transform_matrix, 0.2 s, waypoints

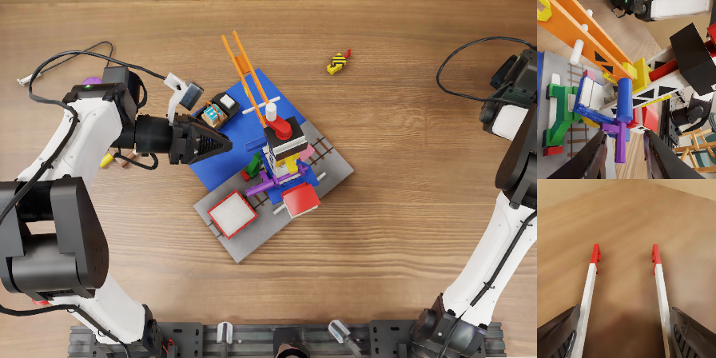R 546 -549 21, 63 -64 -45, -71 -70 0, 63. L 326 105 183, 1 -94 -33, -61 -27 74, 24. Camera 29 21 890, 31 1 -95, -1 -100 -1
right matrix: 0.315 -0.713 0.626 0.546 -0.318 -0.701 -0.638 -0.549 0.894 0.002 -0.448 0.021; gripper: 0.063
left matrix: 0.791 -0.612 0.014 0.326 -0.189 -0.267 -0.945 0.105 0.582 0.745 -0.327 0.183; gripper: 0.024

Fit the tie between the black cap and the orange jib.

right matrix: 0.302 -0.713 0.633 0.546 -0.312 -0.701 -0.641 -0.549 0.901 -0.004 -0.434 0.054; gripper: 0.022
left matrix: 0.791 -0.612 0.015 0.326 -0.189 -0.267 -0.945 0.105 0.582 0.744 -0.327 0.183; gripper: 0.023
